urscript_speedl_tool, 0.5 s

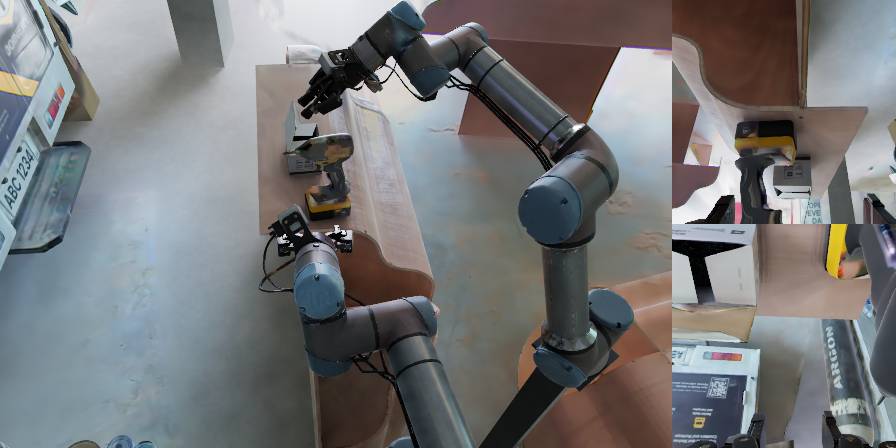R -64 743 980, -74 66 -14, 18 0 -98, 42. L -37 829 678, -6 53 84, -100 0 -7, 88. Camera 1272, 1 77 64, 100 -1 0

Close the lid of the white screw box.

speedl(in_tool([0.034, -0.146, 0.107, 0.07, 0.06, 0.05]), a=5) # right
rq_move(134) # right
speedl(in_tool([0.000, 0.000, 0.000, 0.00, 0.00, 0.00]), a=5) # left
rq_move(0) # left
